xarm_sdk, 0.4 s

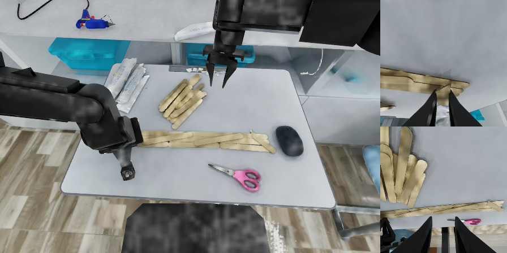R 572 -54 104, -36 8 -93, -20 -98 0, 31. L 433 205 22, 36 12 -92, -31 95 0, 15. Base. Camera 217 26 461, 50 0 -86, 0 -100 0
right.set_servo_cartesian([571.9, -53.7, 104.0, -179.8, 21.6, -11.8])
right.set_gripper_position(264)
left.set_servo_cartesian([433.4, 205.0, 21.7, 179.9, 22.5, -161.9])
left.set_gripper_position(130)
base.move(0.0, 0.0, 0.0)

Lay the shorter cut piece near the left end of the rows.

right.set_servo_cartesian([571.9, -53.7, 104.0, -179.8, 21.6, -11.7])
right.set_gripper_position(276)
left.set_servo_cartesian([435.0, 206.4, 21.2, 180.0, 22.7, -161.5])
left.set_gripper_position(87)
